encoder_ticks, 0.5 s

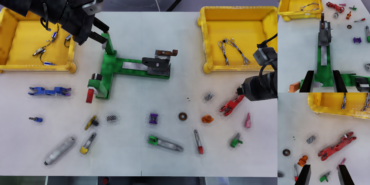R joints -14 -39 -14 -123 -44 105 -82, 287 -337 154, 16 5 -99, 15 -99 -3, 45. L joints -87 58 -78 -60 -38 -62 4, 446 110 209, -8 -72 -69, -99 11 0, 29. Camera 143 3 602, 29 0 -96, 1 -100 0
1886,1608,1890,644,1552,3242,1114,45,1062,2706,1156,1363,1615,1340,2089,29

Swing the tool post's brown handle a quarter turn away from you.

1602,1542,2209,746,1476,3126,1176,45,1062,2706,1156,1363,1615,1340,2089,29
